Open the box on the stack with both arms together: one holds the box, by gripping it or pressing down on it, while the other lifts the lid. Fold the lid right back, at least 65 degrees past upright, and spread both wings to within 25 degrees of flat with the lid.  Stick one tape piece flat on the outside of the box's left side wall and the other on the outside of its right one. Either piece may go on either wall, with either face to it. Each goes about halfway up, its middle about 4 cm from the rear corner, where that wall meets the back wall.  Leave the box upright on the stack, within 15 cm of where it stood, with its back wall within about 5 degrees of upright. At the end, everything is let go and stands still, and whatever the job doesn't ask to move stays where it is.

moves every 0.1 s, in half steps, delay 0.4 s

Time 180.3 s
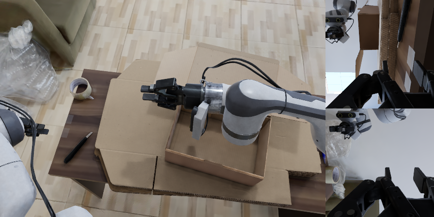C563 R484662345401504513496400503039e641648278 L387736346599503487496600498042e384654305

R501512510506504498500 L538506512507502496500e515492512
R500514506505504496500 L535504509508500497500e514484510
R499514504505504496500 L530502507508498499500
R497510503 L526498502506498500500
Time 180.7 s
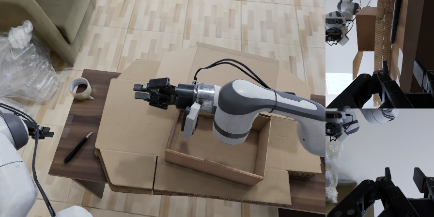C563 R480662346401499513502400503039e639655281 L391740346599500485499600497042e384658305

R496508499e495486504 L525496500507500502500
R497504497e497486503 L521496499507502502500
R497500499 L523496500507502502500
R501492502 L525498500507502502500
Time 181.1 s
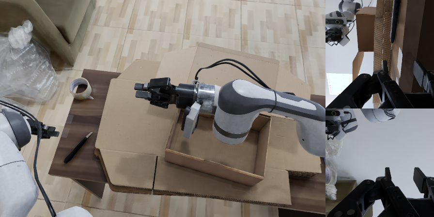C563 R481663347401500515500400500039e638655282 L395741347599499486501600497042e386658307

R501490504 L521500499507502502500
R501494502 L516500499507502502500
L511500501507502502500
R500504500 L508500499507502502500
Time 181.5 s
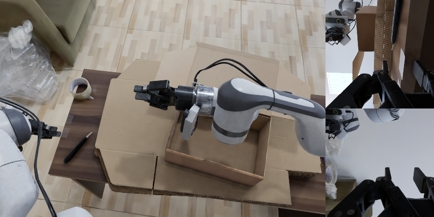C563 R480664347401499515500400499039e638655282 L398741347599499486501600497042e387655307

R500504500 L506500500507502502500
R500504500 L507502502507502502500
L507502502507502502500
L504500501
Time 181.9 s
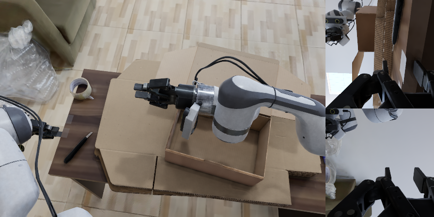C563 R480663347401499515501400500039e638655282 L399740347599499486501600497042e387654308

hold
hold
hold
hold
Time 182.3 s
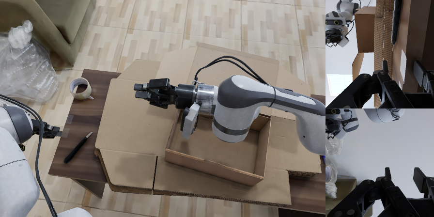C563 R480663347401500515500400499039e638654282 L400741347599500485500600500042e388654308

hold
hold
hold
hold
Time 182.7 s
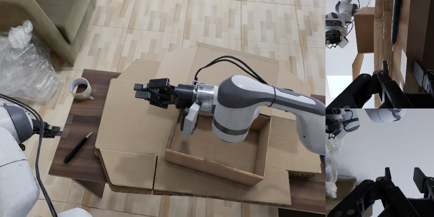C563 R480663347401500515500400499039e638653282 L400741347599500485500600500042e388653309

L498502501
L494504502
L492506503
L491508503
L491508503
L491508503
L491508503
L491508503
L491508505
L493506504
L495504504
L498500505
L499496504
L501494504
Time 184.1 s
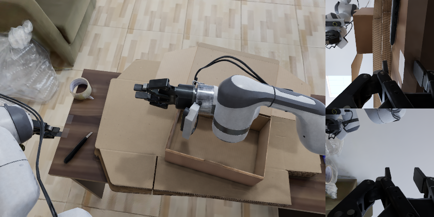C563 R480663347401500515500400500039e638653282 L399742347599501485499600500042e388654308

L501494504
L501494504
L501496504
L501498504
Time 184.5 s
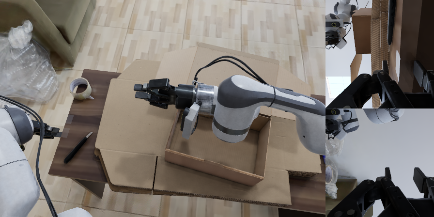C563 R480663347401500515500400500039e638653282 L398742347599501485499600501042e388655308

hold
hold
hold
hold
